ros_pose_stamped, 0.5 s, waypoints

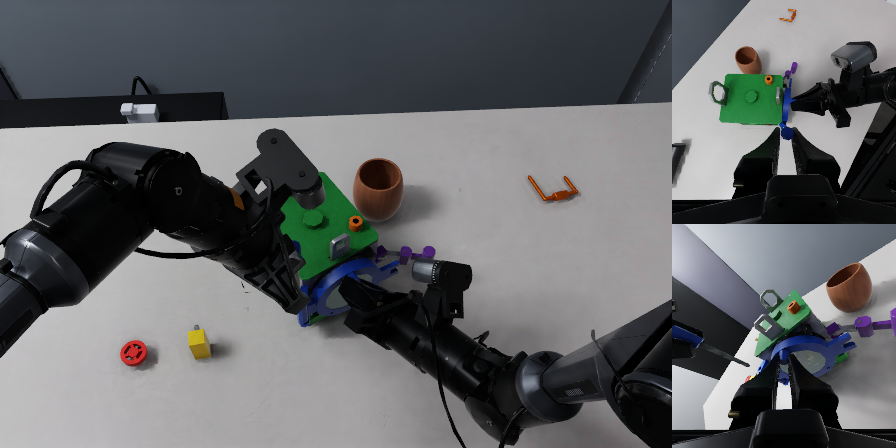R 338 -29 106, 75 62 -23, 30 -64 -71, 12. L 324 45 206, 28 -42 -87, -86 -52 -2, 14. Camera -8 16 719, 59 -4 -81, -6 -100 0
right_pose: {position: {x: 0.3379, y: -0.0294, z: 0.1062}, orientation: {x: -0.784, y: 0.049, z: -0.453, w: 0.422}}
right_gripper: {position: 0.0116}
left_pose: {position: {x: 0.3239, y: 0.0451, z: 0.2057}, orientation: {x: 0.840, y: -0.478, z: 0.231, w: 0.117}}
left_gripper: {position: 0.0143}

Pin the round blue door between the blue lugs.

right_gripper: {position: 0.0000}
left_pose: {position: {x: 0.3286, y: 0.0409, z: 0.1959}, orientation: {x: 0.839, y: -0.482, z: 0.221, w: 0.121}}
left_gripper: {position: 0.0000}
